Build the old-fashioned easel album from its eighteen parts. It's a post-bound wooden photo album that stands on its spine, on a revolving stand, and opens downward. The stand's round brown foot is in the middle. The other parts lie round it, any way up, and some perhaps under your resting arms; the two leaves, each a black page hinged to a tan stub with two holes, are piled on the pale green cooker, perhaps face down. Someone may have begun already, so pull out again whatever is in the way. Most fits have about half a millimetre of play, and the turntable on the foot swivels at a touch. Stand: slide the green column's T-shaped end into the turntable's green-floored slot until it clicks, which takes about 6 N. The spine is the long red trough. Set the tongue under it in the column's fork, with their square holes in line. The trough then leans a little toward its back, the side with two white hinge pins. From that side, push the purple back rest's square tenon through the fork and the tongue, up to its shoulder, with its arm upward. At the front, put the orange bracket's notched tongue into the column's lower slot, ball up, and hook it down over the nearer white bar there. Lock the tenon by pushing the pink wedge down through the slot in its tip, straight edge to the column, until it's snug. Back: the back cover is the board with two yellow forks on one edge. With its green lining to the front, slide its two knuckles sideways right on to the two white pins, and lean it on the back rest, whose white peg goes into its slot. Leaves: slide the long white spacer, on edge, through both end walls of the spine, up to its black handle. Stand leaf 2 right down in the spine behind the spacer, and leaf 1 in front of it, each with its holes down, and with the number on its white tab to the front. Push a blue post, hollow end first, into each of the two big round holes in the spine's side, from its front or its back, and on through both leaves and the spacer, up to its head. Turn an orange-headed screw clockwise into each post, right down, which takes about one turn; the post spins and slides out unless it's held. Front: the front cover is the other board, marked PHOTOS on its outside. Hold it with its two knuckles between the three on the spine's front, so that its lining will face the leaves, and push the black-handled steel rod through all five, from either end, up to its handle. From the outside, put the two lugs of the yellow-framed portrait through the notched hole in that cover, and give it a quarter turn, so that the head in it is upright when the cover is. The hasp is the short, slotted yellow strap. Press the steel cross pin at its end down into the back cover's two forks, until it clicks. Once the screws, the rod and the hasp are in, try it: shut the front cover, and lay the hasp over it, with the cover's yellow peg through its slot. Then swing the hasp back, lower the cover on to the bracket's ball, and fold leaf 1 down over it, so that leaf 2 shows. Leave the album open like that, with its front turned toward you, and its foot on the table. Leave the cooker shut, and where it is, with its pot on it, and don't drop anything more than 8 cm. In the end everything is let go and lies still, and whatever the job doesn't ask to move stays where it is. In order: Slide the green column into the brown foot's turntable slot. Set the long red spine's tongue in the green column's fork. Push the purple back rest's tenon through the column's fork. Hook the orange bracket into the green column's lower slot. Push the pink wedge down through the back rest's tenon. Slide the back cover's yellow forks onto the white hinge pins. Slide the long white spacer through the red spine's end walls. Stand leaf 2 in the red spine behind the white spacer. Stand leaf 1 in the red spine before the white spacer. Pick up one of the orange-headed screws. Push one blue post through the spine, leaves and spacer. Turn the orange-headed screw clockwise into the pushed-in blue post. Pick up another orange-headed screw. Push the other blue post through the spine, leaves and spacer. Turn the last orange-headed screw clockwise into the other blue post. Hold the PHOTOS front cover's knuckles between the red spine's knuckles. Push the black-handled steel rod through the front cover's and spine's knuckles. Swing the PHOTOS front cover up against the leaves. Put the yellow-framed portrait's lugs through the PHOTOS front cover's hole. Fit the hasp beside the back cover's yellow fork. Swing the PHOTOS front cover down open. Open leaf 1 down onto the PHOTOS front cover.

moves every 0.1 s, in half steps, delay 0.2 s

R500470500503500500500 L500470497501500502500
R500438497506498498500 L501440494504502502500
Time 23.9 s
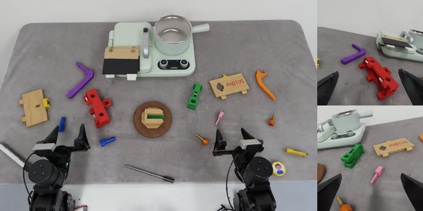C565 R562695316482528594597520512091 L425685317505513599597476499091

R500396493508498497500 L501394489506502505500
R499380488506498495500 L503370485505504509500
R499372486505498494500 L503362480503504510500
R502372483502498493500 L503366478500504510500
R503372480500498493500 L505368474496504511500
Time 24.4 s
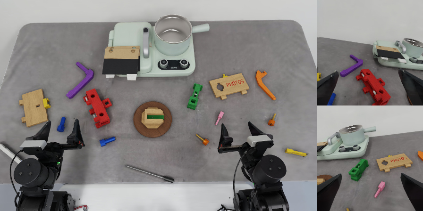C565 R561670314481523595597517515091 L426661314507510599598479496091

R502374476500496493500 L505368471494504512500
R503380475494496489500 L501380472487504515500
R500384474489494489500 L501392472481504517500
R498410481478492484500 L504426479467508520500
R496436485468492482500 L502452483458510524500
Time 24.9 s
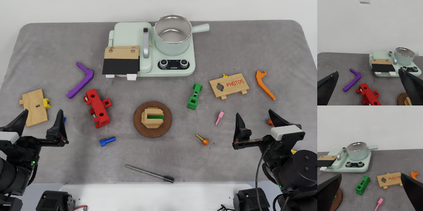C565 R562636309480524595598511517091 L428629307511516598599488491091

R491484492450488475500 L506500488442514527500
R494520495440488471500 L510532490434516528500
R495544494441490472500 L507546490443514524500
R495546491452492477500 L500542487455510520500
R500530490469494483500 L499526486468506514500
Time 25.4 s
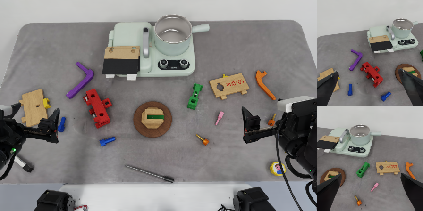C565 R560629308479560578597501525091 L430627307514557581599501483091

R502518493480496490500 L500516490476506511500
R502510493491498495500 L497506492488502507500
R501504494 L498500497
L497496500
L497494500
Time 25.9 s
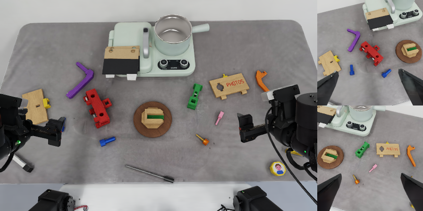C565 R560633307482572567596497528091 L431632305512571569598504478091

L497494500
L497494500
L497494500
L497494500
L498496501
hold
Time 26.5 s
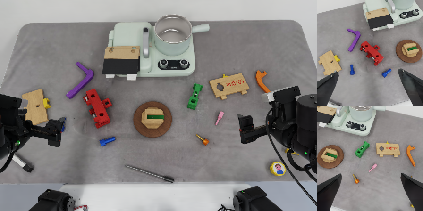C565 R560633306483572567596497528091 L431631305512571569598505479091

hold
hold
R494510525497506502460
R489520549494510505460
R481538583489518506467
R474550601488522507486
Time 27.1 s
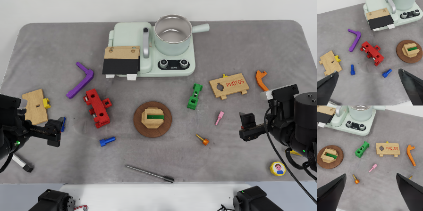C565 R559635310484574565597498526058 L430631305512571570598505479091

R469562610489526506495
R467570608490528507500
R465578602492530506500
R465586595491530505500
R464594588492530503500
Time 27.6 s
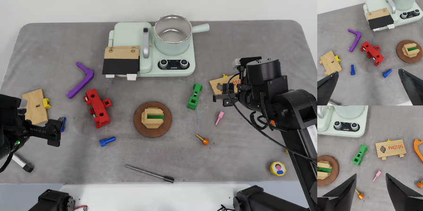C565 R551652335493581558600503508044 L430631305512571570598505479091

R465600582492530503500
R466608571494530502500
R466614564496530501500
R470612553498528501500
R474610545498528501500
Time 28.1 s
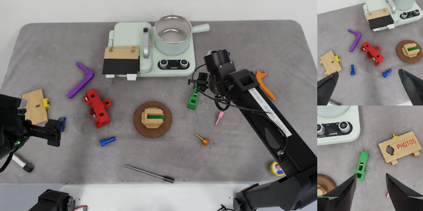C565 R542678352505586551599503486044 L430631305512571570598505479091

R482594532500524500500
R484582522499520498500
R491560515500516497500
R496548511500514497500
R500528507502508499500
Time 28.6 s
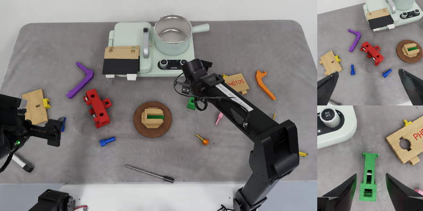C565 R537700359513587547596502471044 L430631305512571570598505479091

R502514503
R504506502
R504506499
R504506499
R504506499
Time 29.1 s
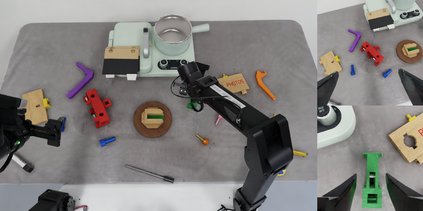C565 R537703360514587548595502469044 L430631305512571570598505479091

R506504501
R506504501
R504504499
R504504499
R506504501
R506504501
R504504499
R508522507
R511536514
R510532513
R510530510
R509528511
R507532510
R507528510
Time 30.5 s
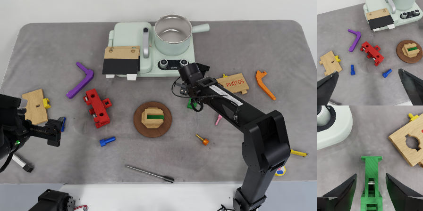C565 R538708362514586548595502468044 L430631305512571570598505479091

R505522506
R504522505
R505522506
R506524505
R506522505
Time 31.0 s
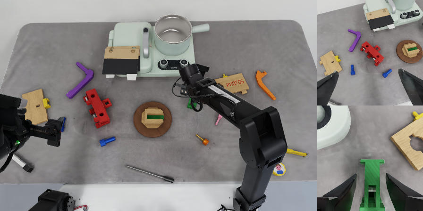C565 R538712364514586548595502468044 L430631305512571570598505479091

R505518504
R503514500
R502510499
R504510499
R504510499
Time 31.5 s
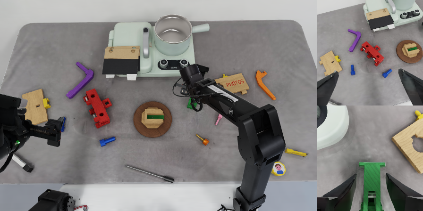C565 R539713365515586548595502468044 L430631305512571570598505479091

R503510498
R503510498
R503510498
R503510498
R503510498
R502510499
R502506499
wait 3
R501502502499502498460
R501500502499502498460
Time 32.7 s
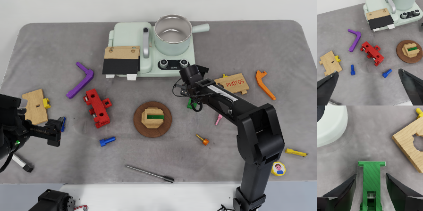C565 R539714365515587548595501468044 L430631305512571570598505479091

R502500499500500500471
R503498500502500499479
R500498500502500499479
R500498500500502500479
hold
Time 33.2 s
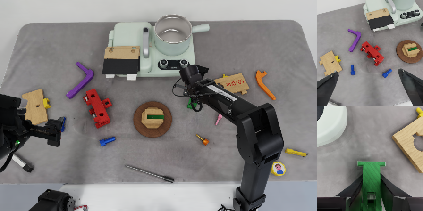C565 R539715365515587547595501468021 L430631305512571570598505479091

hold
hold
hold
hold
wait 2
R503474500
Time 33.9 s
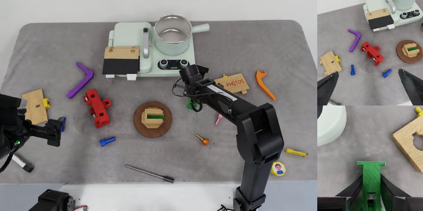C565 R539715365515587547594501467021 L430631305512571570598505479091

R503450500
R488450491497510520490
R473464481493520543490
R457490467484528561490
R451500462480532569490
R446502459475534569490
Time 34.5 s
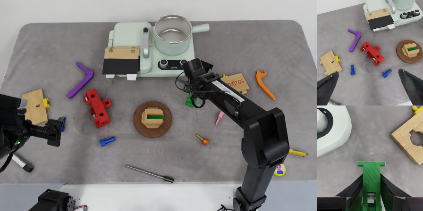C565 R535707362501591542588519456021 L430631305512571570598505479091

R446502459472534569490
R446498459468534567490
R447492457466534567490
R447486457462534565490
R449482456459532564490
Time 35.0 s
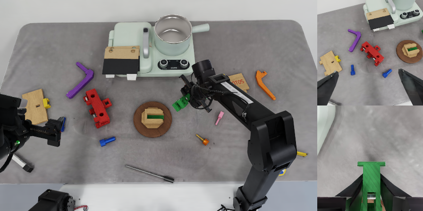C565 R525708353464590525554543427021 L430631305512571570598505479091

R452480454455530563490
R456476453452528562490
R463474455451524558490
R468474459453520554490
R475478464459514544490
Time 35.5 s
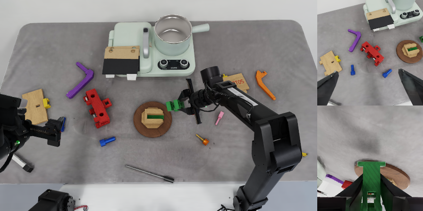C565 R516705344431571510514526405021 L430631305512571570598505479091

R478482469464510538490
R485488474472506529490
R490494477478504524490
R492494486487502515490
R493494490495498509490
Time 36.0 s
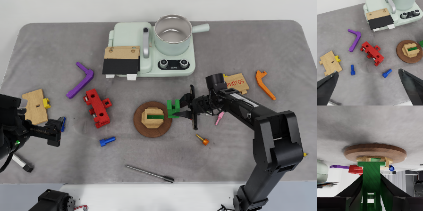C565 R513704338416554502499503400021 L430631305512571570598505479091

R494492492498498507490
R495492491498498507490
R497492492498498507490
R495492491499496506490
R494492492499496506490
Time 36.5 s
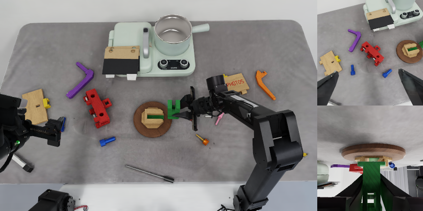C565 R513704338415552502498501400021 L430631305512571570598505479091

R494492492499496506490
R497492492499496506490
R497492492499496506490
R497492492499496506490
R494492492499496506490
R494492492499498506490
R491496492498496507490
R487500490498496507490
R483502488498496507490
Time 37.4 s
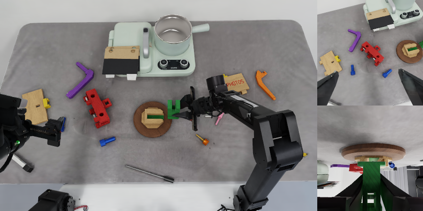C565 R513704338415552502498501400021 L430631305512571570598505479091

R481502489498496507490
R481504489496496505490
R484504489496496505490
R490500490498498504490
R494498492
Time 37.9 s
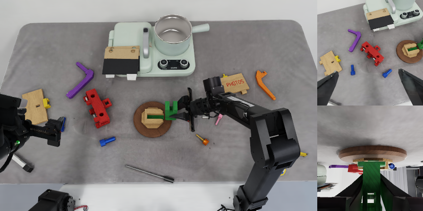C565 R510706338414551501499501400021 L430631305512571570598505479091

R495496491
R497494492
R497494492
R497494492
R497494492
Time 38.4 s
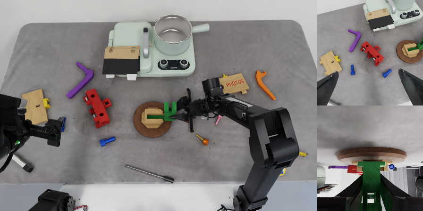C565 R510707337414551501499500400021 L430631305512571570598505479091

R497494492
R497494492
R497494492
R495494494
R496494495
R498496497
R499496498
R499496498
R499496498
R499496498
R499496498
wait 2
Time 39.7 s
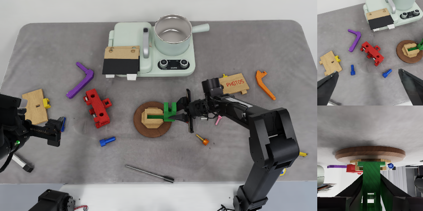C565 R509706337414550500500500400021 L430631305512571570598505479091

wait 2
R494500499500500500504
R487500500
R487500500
R488502501
R483502501
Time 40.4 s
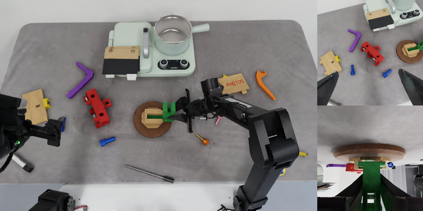C565 R508706337413550500499499400021 L430631305512571570598505479091

R484502502
R488500501
R493502500
R493502500
R493502500
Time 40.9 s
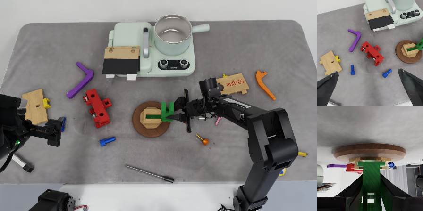C565 R507706337414550500499499400021 L430631305512571570598505479091

R493502500
R493502500
R494500499
R496500498
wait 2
R497500500
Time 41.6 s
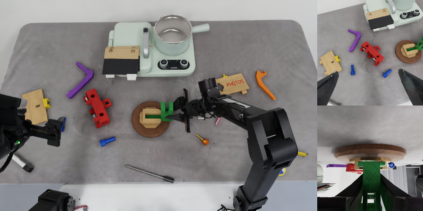C565 R507706337414550501499500400021 L430631305512571570598505479091

R497500502
R496502501
R496502498
R496502498
R498500497
R498500497
R498500497
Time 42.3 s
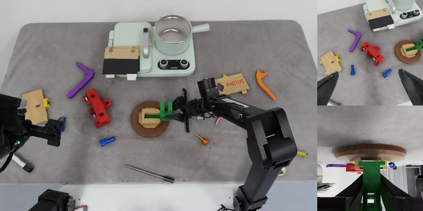C565 R506706337413550501499500400021 L430631305512571570598505479091

R496498498
R497498500
R497500500
R497502500
hold
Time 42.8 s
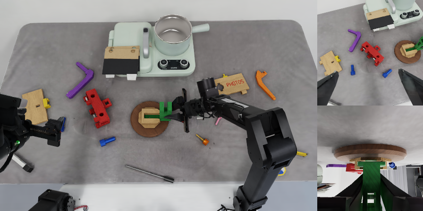C565 R505706337414550501499500400021 L430631305512571570598505479091

R499500498
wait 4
R503504498500500497490
R507510500502500493490
R510510500502500493490
R510508500
R510506503
R508506504
R508504504
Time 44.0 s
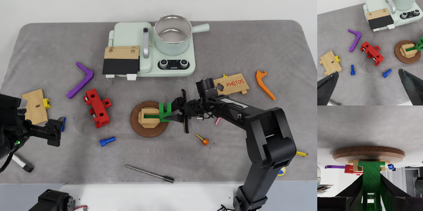C565 R505707336414552500501501400021 L430631305512571570598505479091

R509504505
R511506504
R511506504
R509504505
R509504505
R511504504
R511504504
R511506504
R509506505
R511504504
R511504504
R511506504
R511506504
R511506504
R511506504
R511506504
R508504504
R507502502
R503502500
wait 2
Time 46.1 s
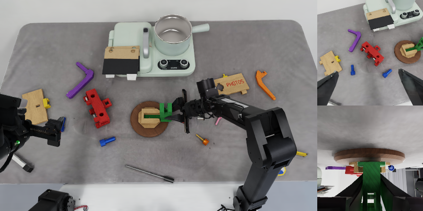C565 R506707337415553500500501400021 L430631305512571570598505479091

R496500501502500499504
R488500501
R488500501
R487498503
R485500504
R487500503
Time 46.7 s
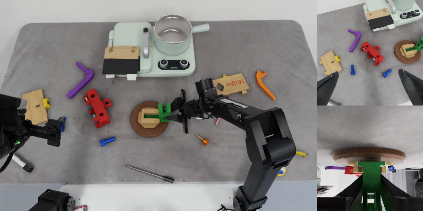C565 R505707337415553501500502400021 L430631305512571570598505479091

R491502502
R497502502
hold
hold
R491500502
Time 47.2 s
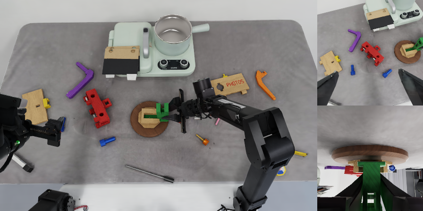C565 R503707337415553501500502400021 L430631305512571570598505479091

R484500499
R480500500
R478500501
R484500502
R484500502
R480500500
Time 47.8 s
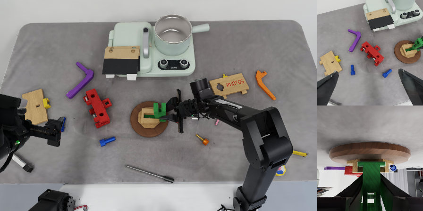C565 R500707337415553501499501400021 L430631305512571570598505479091

R480500500
R479500499
R479500499
R482500499
R486500498
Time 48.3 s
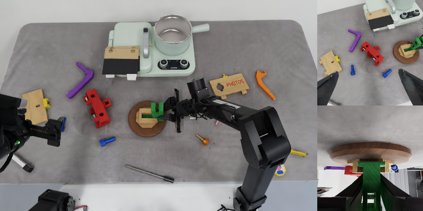C565 R498707337415553501499501400021 L430631305512571570598505479091

R492500499
R492500499
R492500499
R492500499
R492500499
R492500499
R493500498
R494500499
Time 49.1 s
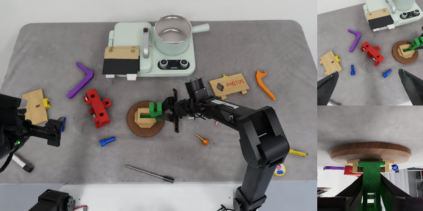C565 R497707337415553501499501400021 L430631305512571570598505479091

R496500498
hold
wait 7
R497500500501498504500
R496500501
R496500501
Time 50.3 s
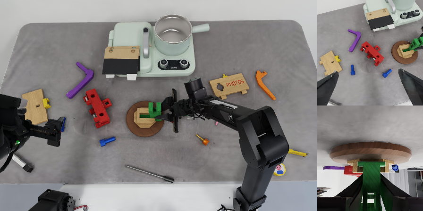C565 R496707337415553501499501400021 L430631305512571570598505479091

R497502500
R497502500498502501500
R496500498
hold
R499498498
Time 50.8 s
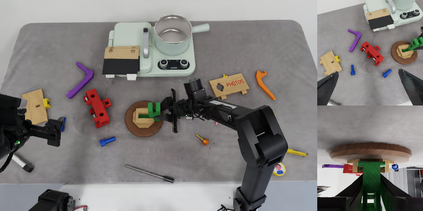C565 R495707337414551501500502400021 L430631305512571570598505479091

R498498501
hold
R498500501
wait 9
R498500501
R495500504500500503500
R496502501
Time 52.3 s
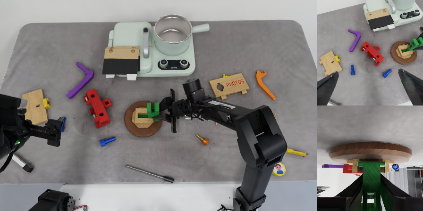C565 R494707337414551501500501400021 L430631305512571570598505479091

hold
R500502500
R500502497
R500500497
R499498498
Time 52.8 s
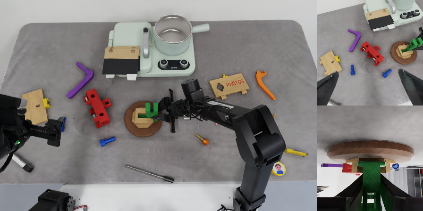C565 R493707337413550501500502400021 L430631305512571570598505479091

R500498500
R500498503
R500500503
R502500503
R504500502
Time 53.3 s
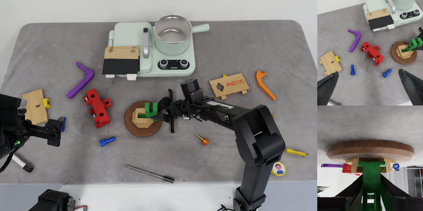C565 R492707337414551501500502400021 L430631305512571570598505479091

R503500500
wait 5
R500500503
R494500505
R494502502
R496504501
